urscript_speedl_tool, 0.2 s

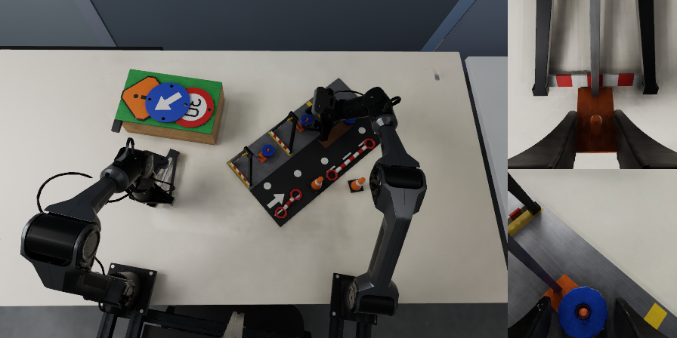R 179 945 458, -64 76 12, 18 0 98, 47. L -276 938 201, -5 99 -15, 94 0 -34, 28. Camera 970, 1 95 30, 100 -1 0

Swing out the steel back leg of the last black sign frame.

speedl(in_tool([0.015, 0.007, -0.129, -0.07, -0.02, -0.01]), a=5) # right
rq_move(138) # right
speedl(in_tool([-0.016, -0.027, -0.135, 0.13, 0.15, 0.11]), a=5) # left
rq_move(255) # left
